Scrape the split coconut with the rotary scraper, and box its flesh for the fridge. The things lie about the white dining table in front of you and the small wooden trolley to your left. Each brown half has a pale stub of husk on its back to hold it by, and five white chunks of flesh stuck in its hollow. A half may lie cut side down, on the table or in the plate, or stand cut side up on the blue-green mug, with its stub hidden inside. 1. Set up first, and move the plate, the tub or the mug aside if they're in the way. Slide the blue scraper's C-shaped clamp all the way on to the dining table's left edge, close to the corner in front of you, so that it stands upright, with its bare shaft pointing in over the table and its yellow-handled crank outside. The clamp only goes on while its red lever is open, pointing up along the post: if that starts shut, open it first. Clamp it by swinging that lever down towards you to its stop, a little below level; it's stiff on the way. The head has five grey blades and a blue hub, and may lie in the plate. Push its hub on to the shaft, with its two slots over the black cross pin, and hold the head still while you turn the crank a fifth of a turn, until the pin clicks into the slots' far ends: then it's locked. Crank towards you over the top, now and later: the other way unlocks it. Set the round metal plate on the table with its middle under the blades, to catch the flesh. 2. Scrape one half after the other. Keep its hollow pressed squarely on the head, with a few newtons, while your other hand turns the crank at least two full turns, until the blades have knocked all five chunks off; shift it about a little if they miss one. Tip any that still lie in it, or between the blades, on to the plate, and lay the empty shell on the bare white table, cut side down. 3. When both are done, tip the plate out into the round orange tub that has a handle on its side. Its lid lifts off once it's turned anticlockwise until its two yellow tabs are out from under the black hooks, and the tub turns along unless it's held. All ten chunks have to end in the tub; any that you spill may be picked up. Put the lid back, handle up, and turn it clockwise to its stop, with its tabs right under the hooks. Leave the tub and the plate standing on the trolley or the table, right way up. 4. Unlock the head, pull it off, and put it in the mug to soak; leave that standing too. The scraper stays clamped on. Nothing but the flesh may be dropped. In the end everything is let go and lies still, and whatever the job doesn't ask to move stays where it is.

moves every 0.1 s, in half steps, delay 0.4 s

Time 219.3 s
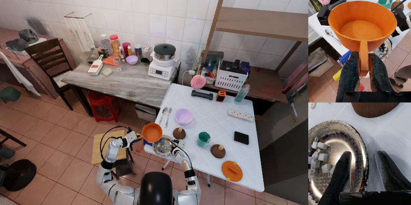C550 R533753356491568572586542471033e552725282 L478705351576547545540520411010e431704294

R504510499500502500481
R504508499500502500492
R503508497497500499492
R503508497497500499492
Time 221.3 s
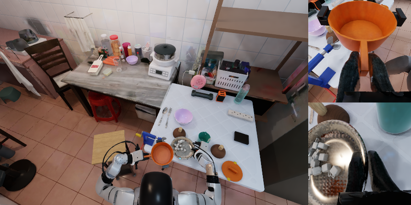C550 R567736349493567574589537475008e572710273 L495708319586544525517520404010e430712284

R576476541507524491492e493484537 L571616517477464496491
R571482537508522493492 L563620524479462502491
R549490519505514496492 L558600537484470502491
R529492508504510499492 L552578550488478503491
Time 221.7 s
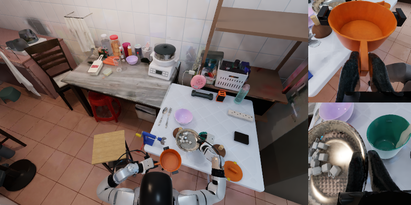C550 R575725355498562578590535474008e575704279 L506722315584545529528510405010e433716282

R513492501 L541548561494490500491
R510488503 L534528564
R509488501 L528520554
R509488501 L525522542
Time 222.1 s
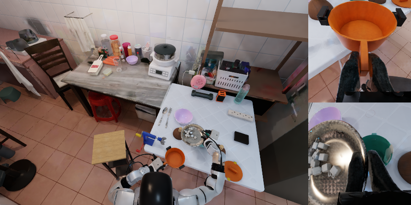C550 R584723361508561579589531467008e574702284 L518741324576549543550499414010e446726282

R510486503 L519524525
R510486503 L520520512
R510486503 L519510499501506497491
R510486503 L514506492
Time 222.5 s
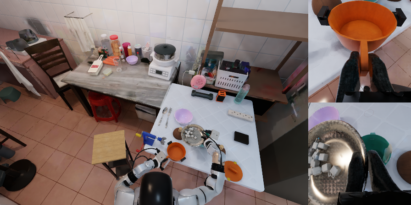C550 R585724361509561579589531466008e574702284 L521746334574551545553498415010e452726287

R510486503 L510504487
R510486503 L511504485
R510486503 L512504487
R510486503 L512504487
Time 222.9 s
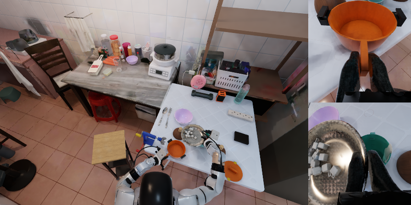C550 R585724361509561579589531466008e574702284 L522748339574549546553498416010e454726289

R510486503 L512504487
R507488501 L511504485
R507486501 L511504485
R507486501 L508504488
R507488501 L508504488
R507488501 L508504488
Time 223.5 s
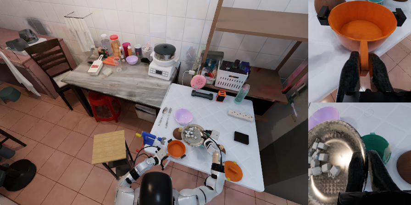C550 R585724361509561579589531466008e574702284 L522749338574549545553498415010e454726289

R507488501 L508504488
R507488501 L508504488
R507488501 L508504488
R507488501 L505504491
R505490502 L503504492
R503494501 L501504493
R502496499 L502504495
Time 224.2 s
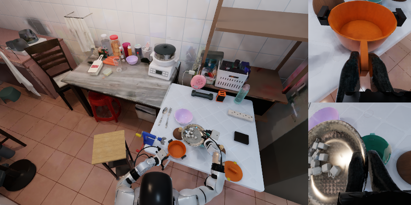C550 R585723361509560579588532466008e574702284 L523749338575549545553498415010e454726289

L502504495
L500504496
L500504496
L500504496
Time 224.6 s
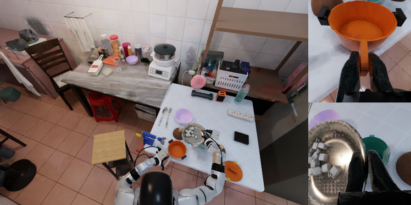C550 R585722361510559580588532465008e574702284 L523749338575549545552498415010e454726289

L500504496
L500504496
L500504496
L500504496
L500504496
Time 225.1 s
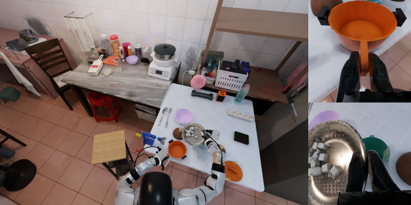C550 R586722361510559580588532465008e574703283 L523749338575549544552498415010e454726289

R488498498507498486492 L499500498
R477494496514498475492 L500498500500500500491
R473478496523498465492
R473462498526498464492
R479456496529500460492
R477458492529500460492
R473460487529500458492
R466460485530500456492
